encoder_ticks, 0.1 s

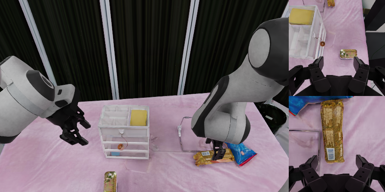R joints -5 34 4 -141 16 174 25, 445 -265 102, -1 7 -100, -100 -5 0, 78. L joints -8 -12 17 -154 -32 133 77, 387 232 339, 0 -46 -89, -100 -1 0, 62. Camera -80 48 940, 73 -3 -68, -5 -100 -1
1989,2432,2095,446,2225,4026,2331,78,1961,1909,2244,296,1678,3563,2930,62

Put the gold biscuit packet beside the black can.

2003,2458,2067,468,2212,4033,2334,78,1962,1909,2242,296,1677,3563,2931,62
